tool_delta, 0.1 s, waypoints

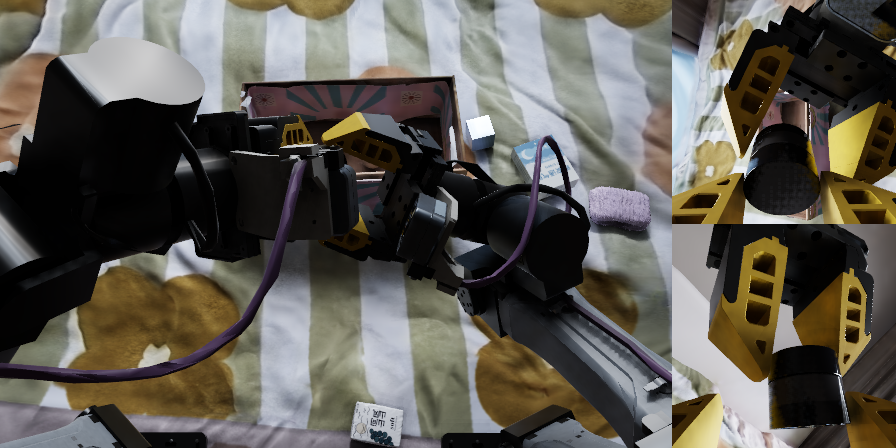R -3 447 224, -93 -37 3, 31 -73 61, 58. L -21 423 217, 65 59 47, 9 56 -83, 34. Camera 865, 1 93 38, 100 -1 0

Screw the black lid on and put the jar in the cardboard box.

R502503491499501495501 L495503460508507500490
